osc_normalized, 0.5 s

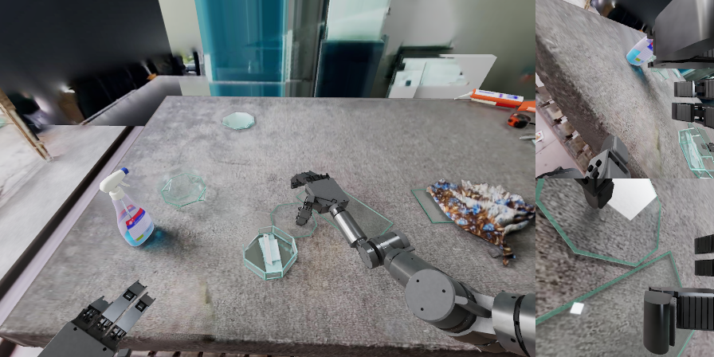R 625 -119 29, 12 37 -92, -98 20 -5, 123, tips -60 -28 152, -101 -167 146, -77 -188 143, -6 -90 65. L 230 300 103, 45 -2 -89, 88 -15 44, 78, tips -60 69 138, -74 155 130, -52 182 130, -11 105 32. Base. Camera 58 1 696, 72 0 -69, 0 -100 -1

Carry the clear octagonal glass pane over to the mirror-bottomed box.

[-0.103, -0.093, 0.005, 0.024, -0.006, 0.025, -0.99, -0.017, -0.006, 0.003, 0.000, 0.000, 0.000, 0.000, 0.000, 0.000, 0.000, 0.000, 0.000, 0.000, 0.000, 0.000, 0.000, 0.000, 0.000, -0.25, 0.000, 0.000, 0.000, 0.000, 0.000, 0.000, 0.000, 0.000, 0.000, 0.000, 0.000, 0.000, 0.000, 0.000, 0.002]
